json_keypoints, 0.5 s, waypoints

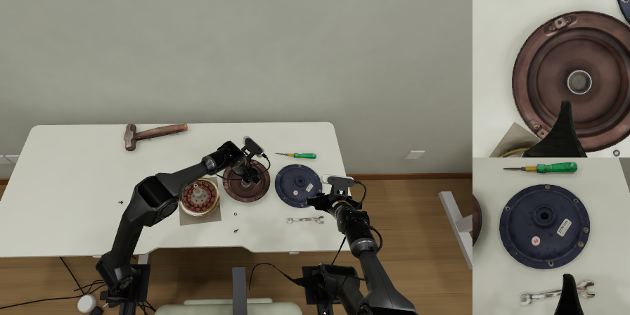R 242 -326 206, 61 -4 -79, -8 -100 -1, 57. L 367 -60 140, 23 -23 -95, -71 -70 -1, 58. Camera -100 -20 1048, 50 -1 -87, 1 -100 1
{"right": {"points": [168.7, -321.3, 301.2, 245.0, -287.8, 206.6, 239.0, -364.7, 206.0]}, "left": {"points": [338.7, -32.9, 253.6, 338.7, -87.4, 139.7, 394.7, -32.6, 140.4]}}

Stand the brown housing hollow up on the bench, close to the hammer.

{"right": {"points": [169.8, -325.6, 305.6, 248.3, -293.1, 212.4, 240.8, -370.5, 211.6]}, "left": {"points": [335.8, -24.3, 252.6, 328.5, -71.9, 135.8, 384.4, -15.9, 136.3]}}
